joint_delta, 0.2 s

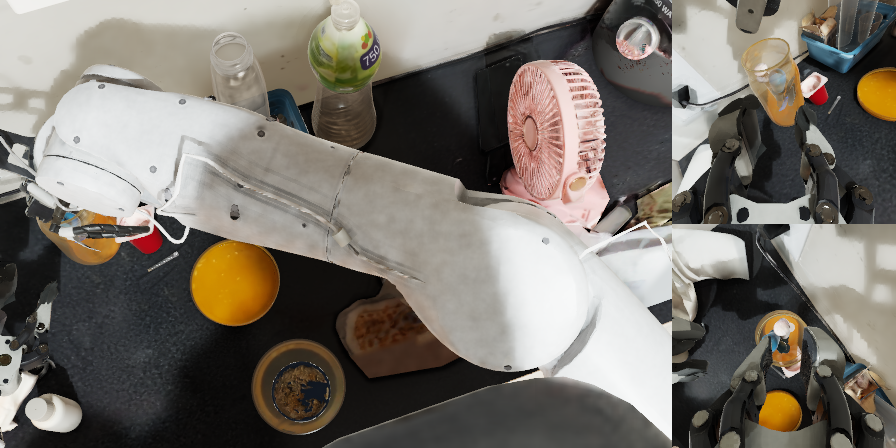R joints 23 -109 -27 -38 28 -2 48, 562 205 193, 39 45 -80, 81 -58 7, 26. L joints 1 -6 22 -115 29 3 13, 471 254 149, 79 -55 -26, -61 -76 -24, 29. Camera 178 15 896, 31 -11 -94, -34 -94 0

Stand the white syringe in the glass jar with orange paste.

R506500504505502497505499 L500500500500500500500501
